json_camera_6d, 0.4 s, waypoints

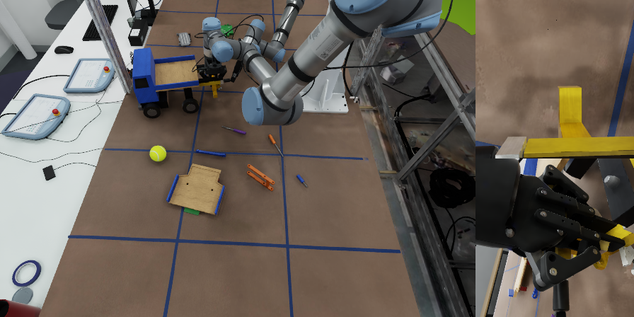R -24 -382 1341, -40 91 -12, -10 9 99, 0. L -122 -374 1387, -5 56 83, -98 12 -14, 20. Camera 998, 0 -57 -82
{"right": {"position": [-0.024, -0.382, 1.341], "rotation": [-0.909, -0.413, -0.052, -0.098, 0.091, 0.991], "gripper": 0.000}, "left": {"position": [-0.122, -0.374, 1.387], "rotation": [0.177, 0.823, -0.540, -0.983, 0.119, -0.140], "gripper": 0.020}}

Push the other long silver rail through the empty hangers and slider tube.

{"right": {"position": [-0.031, -0.382, 1.340], "rotation": [-0.910, -0.411, -0.046, -0.095, 0.099, 0.991], "gripper": 0.000}, "left": {"position": [-0.122, -0.374, 1.388], "rotation": [0.177, 0.823, -0.541, -0.983, 0.119, -0.140], "gripper": 0.000}}
